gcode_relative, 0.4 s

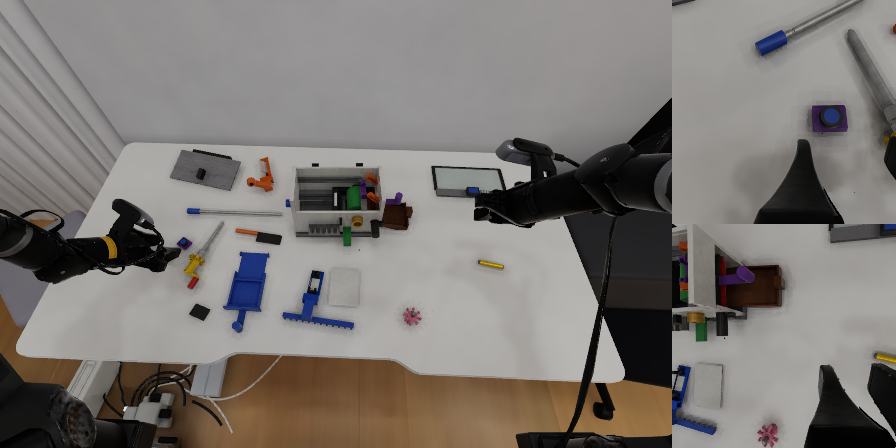R 367 -265 196, 38 25 -89, 3 -97 -26, 27. L 363 383 51, 54 -30 -79, -51 -86 -3, 53. Camera 22 -2 684, 54 2 -84, 3 -100 0

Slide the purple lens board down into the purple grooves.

T1 G91 G1 X-0.8 Y-4.8 Z2.1 A-0.3 B0.3 C0.5 S25.7
T2 G91 G1 X1.7 Y0.6 Z-4.5 A-0.8 B-0.2 C-0.3 S51.6
